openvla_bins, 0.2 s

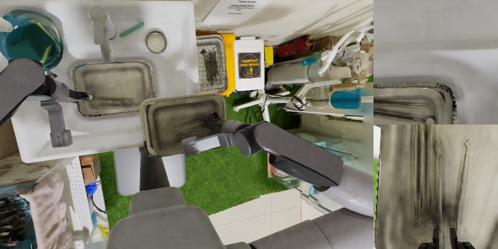R 80 -3 677, -27 -14 95, -28 -93 -22, 14. L -375 -87 675, -14 2 99, -98 11 -15, 29. Camera 738, 22 16 -96

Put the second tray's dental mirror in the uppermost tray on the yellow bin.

130 129 129 128 128 128 51 128 128 128 128 128 128 107
